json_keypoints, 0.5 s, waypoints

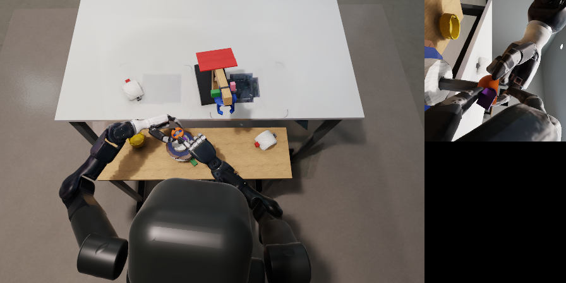R 407 93 105, 58 81 -11, -4 16 99, 30, tips -1 88 169, 6 140 174, -6 102 117, -26 105 118, -44 107 116. L 434 108 102, -28 -81 -52, 94 -33 0, 46, tips -6 74 182, -5 140 187, 9 98 122, 27 101 123, 45 104 119. Camera 12 -37 1085, 37 1 -93, 4 -100 0
{"right": {"points": [337.6, -3.9, 118.1, 408.1, 88.9, 80.4, 406.3, 96.9, 129.4], "thumb": [-1.0, 88.2, 168.7], "index": [5.9, 139.6, 173.7], "middle": [-6.4, 102.4, 117.5], "ring": [-26.0, 104.9, 117.8], "little": [-44.1, 107.3, 116.1]}, "left": {"points": [468.1, 205.3, 163.4, 465.7, 97.3, 101.6, 403.2, 119.1, 101.4], "thumb": [-6.3, 73.6, 181.6], "index": [-4.8, 140.1, 187.1], "middle": [9.4, 98.2, 121.7], "ring": [26.6, 101.1, 123.5], "little": [44.6, 104.2, 119.4]}}

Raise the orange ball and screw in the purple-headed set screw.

{"right": {"points": [337.6, -3.7, 117.4, 407.4, 91.3, 93.0, 407.0, 94.6, 112.7], "thumb": [-1.3, 94.4, 166.6], "index": [5.9, 132.1, 171.0], "ring": [-26.0, 104.9, 117.6], "little": [-44.1, 107.3, 116.0]}, "left": {"points": [468.5, 205.6, 164.3, 458.8, 100.0, 102.8, 411.4, 116.5, 102.4], "thumb": [-6.4, 72.9, 181.6]}}
